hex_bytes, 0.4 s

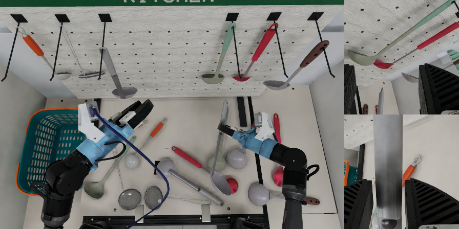R 190 756 208, -65 53 54, 66 75 6, 24. L -70 538 207, 64 17 75, 53 -81 -26, 46. Camera 1021, 1 95 32, 100 -1 0

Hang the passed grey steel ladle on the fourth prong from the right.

7C25C484A972812874FFF7AB82B830726731710807
